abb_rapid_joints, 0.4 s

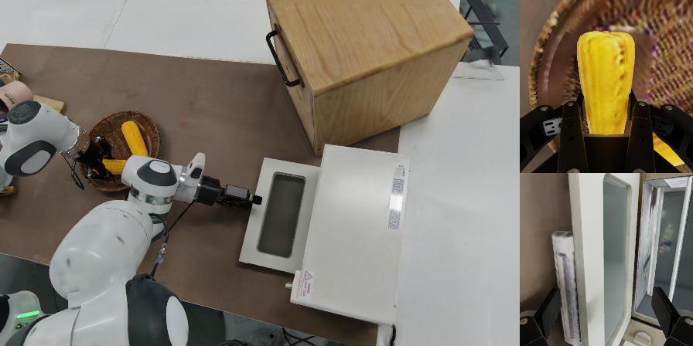R joints 12 14 14 -128 -55 98 57, 460 -368 53, 2 -87 -50, -1 -50 87, 87. L joints -15 11 -15 -122 3 133 -129, 505 126 31, 0 0 -100, 99 17 0, 45. Camera 250 -583 925, 32 24 -92, 21 -96 -18
T_ROB_R: MoveAbsJ [11.9,14.4,14.2,-128.5,-54.6,97.6,57.3], vmax, fine, tool0;
T_ROB_R: g_MoveTo 87.2;
T_ROB_L: MoveAbsJ [-14.5,11.2,-15.2,-122.3,3.4,133.1,-129.2], vmax, fine, tool0;
T_ROB_L: g_MoveTo 44.8;

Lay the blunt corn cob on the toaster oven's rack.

T_ROB_R: MoveAbsJ [10.7,2.9,14.6,-126.5,-42.8,97.4,44.9], vmax, fine, tool0;
T_ROB_R: g_MoveTo 87.6;
T_ROB_L: MoveAbsJ [-14.3,10.1,-15.4,-122.5,2.8,132.4,-128.5], vmax, fine, tool0;
T_ROB_L: g_MoveTo 5.2;
